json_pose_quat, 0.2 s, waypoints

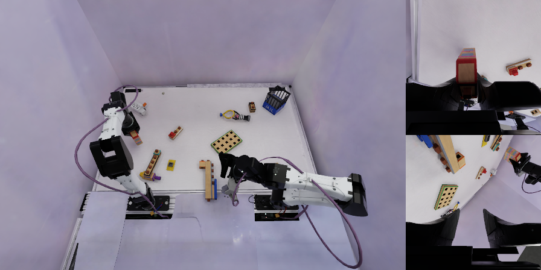R 159 -59 176, 45 65 -61, 0 68 73, 61. L 335 405 122, 26 15 -95, 52 -85 0, 31. Camera -178 27 953, 51 1 -86, 0 -100 -2
{"right": {"position": [0.159, -0.059, 0.176], "rotation": [0.210, 0.093, 0.892, 0.389], "gripper": 0.061}, "left": {"position": [0.335, 0.405, 0.122], "rotation": [0.039, -0.951, -0.268, -0.148], "gripper": 0.031}}

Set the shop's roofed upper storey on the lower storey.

{"right": {"gripper": 0.062}, "left": {"position": [0.347, 0.417, 0.101], "rotation": [0.051, -0.930, -0.335, -0.142], "gripper": 0.000}}
